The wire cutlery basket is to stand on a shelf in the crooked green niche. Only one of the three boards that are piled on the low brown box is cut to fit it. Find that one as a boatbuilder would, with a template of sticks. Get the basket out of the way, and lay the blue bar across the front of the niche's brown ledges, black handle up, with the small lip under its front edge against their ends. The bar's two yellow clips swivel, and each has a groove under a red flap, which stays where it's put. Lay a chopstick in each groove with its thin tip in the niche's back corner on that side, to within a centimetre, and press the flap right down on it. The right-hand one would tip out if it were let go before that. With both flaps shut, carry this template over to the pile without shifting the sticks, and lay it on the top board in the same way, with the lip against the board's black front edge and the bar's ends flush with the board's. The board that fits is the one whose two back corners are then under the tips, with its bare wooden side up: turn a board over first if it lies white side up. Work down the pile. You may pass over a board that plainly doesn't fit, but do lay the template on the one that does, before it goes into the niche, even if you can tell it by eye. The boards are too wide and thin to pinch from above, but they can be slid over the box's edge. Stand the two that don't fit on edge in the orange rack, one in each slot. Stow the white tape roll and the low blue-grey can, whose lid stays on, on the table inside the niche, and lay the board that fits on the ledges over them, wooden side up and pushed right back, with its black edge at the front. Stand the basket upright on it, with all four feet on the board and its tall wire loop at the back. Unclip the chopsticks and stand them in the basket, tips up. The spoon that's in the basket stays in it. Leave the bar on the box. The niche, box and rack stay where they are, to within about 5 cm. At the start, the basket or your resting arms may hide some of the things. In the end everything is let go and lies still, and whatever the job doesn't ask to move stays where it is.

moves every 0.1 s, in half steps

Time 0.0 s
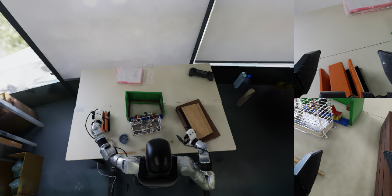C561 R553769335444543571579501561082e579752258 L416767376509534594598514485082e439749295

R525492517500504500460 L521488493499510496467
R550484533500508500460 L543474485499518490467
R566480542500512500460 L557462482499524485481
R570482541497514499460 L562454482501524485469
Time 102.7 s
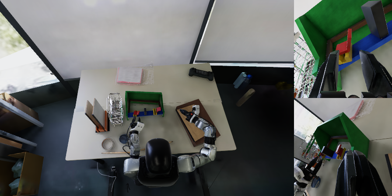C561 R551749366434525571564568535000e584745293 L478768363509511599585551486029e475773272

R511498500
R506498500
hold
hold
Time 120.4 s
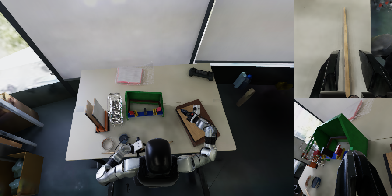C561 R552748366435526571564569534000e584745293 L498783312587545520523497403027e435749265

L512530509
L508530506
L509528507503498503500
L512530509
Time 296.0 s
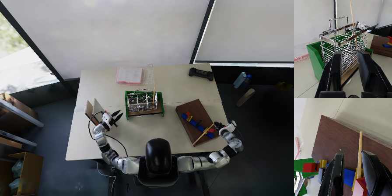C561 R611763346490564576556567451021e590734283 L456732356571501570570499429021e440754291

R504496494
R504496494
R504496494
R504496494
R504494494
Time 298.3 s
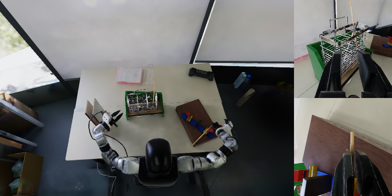C561 R611771349494565576556565449004e589739284 L456732356571501570570499429021e440754291

hold
hold
hold
hold
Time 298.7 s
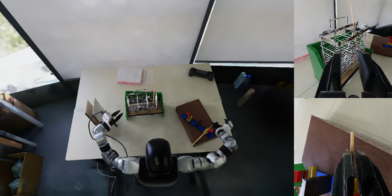C561 R611771349494565575556565448004e589740284 L456732356571501570570499429021e440754291

hold
hold
hold
R498480501
R499462503
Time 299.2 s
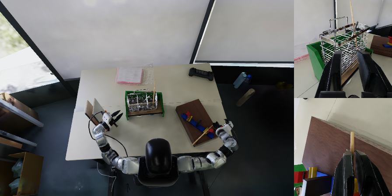C561 R611770349495566575556564447004e589739284 L456732356571501570570499429021e440754291

R488438508503496501497
R485424516
R467434516513490495497
R456444514522484490497e489532504
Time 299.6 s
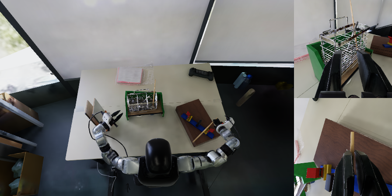C561 R607760351493563578558566452004e589738285 L456732356571501570570499429021e440754291

R447446513531480485497e486544497
R445446513534478482497
R445448511535476479497
R442452510535474479497
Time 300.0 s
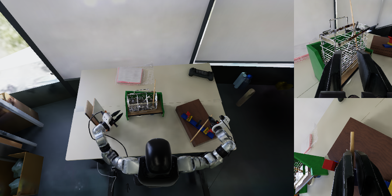C561 R597751354487546588569568475004e586746284 L456732356571501570570499429021e440754291

R446458509534476477497
R444460509532478478497
R444462509533478480497e493516481
R443460512533476480497e497510480
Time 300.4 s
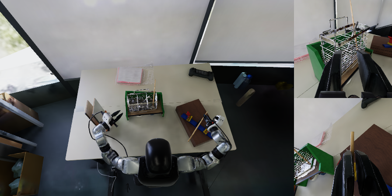C561 R587744355478529593579562499004e584751283 L456732356571501570570499429021e440754291

R441458515533478480497
R441452519534478482497
R442454521531482485497
R442452523529484485497
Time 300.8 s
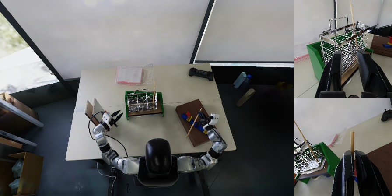C561 R577735358469512594583552521004e582752284 L456732356571501570570499429021e440754291

R440448528526486489497
R439444532522488490497
R439438543515492495497
R437432550510496499497
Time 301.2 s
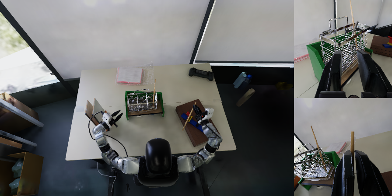C561 R566723364463500593584543533004e580750293 L456732356571501570570499429021e440754291

R432424558506496504497
R434424564502500506497
R432424567500502506497
R433426569498504507497
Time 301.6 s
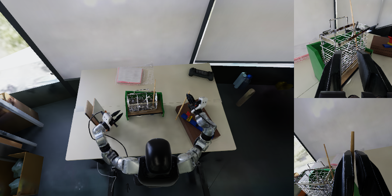C561 R554706375463493593582544536004e576742308 L456732356571501570570499429021e440754291

R434426570498504507497
R435426572498504507497
R438428575498506505497
R438428575499506504497
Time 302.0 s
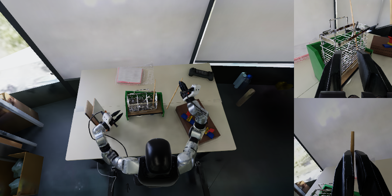C561 R542689386463489592579548537004e567729320 L456732356571501570570499429021e440754291

R436432572500508500497
R434436566503508497497
R432452552507510489497
R434464541509510484497
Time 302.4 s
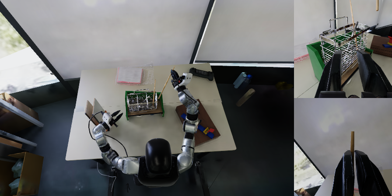C561 R530678396466486593580547536004e557716324 L456732356571501570570499429021e440754291

R451476524509508484497
R446480515513508478497
R431480508518510472497
R441480502515506478497
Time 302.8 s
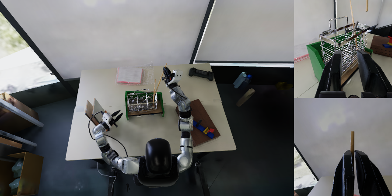C561 R520676399468485593586536536004e550712325 L456732356571501570570499429021e440754291

R448482497517508475497
R447486494518508472497
R438484492520506472497
R461482493514504480497
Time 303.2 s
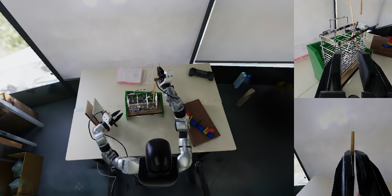C561 R512677399469482593591523535004e545712326 L456732356571501570570499429021e440754291

R468482492513504483497
R467484491513504483497
R465484491513504483497
R469482490512504485497
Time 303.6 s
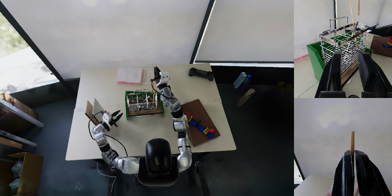C561 R507677399469481593593515534004e543711325 L456732356571501570570499429021e440754291

R471482491512504487497
R473482490510502488497
R476482492510502488497
R476482492510502488497
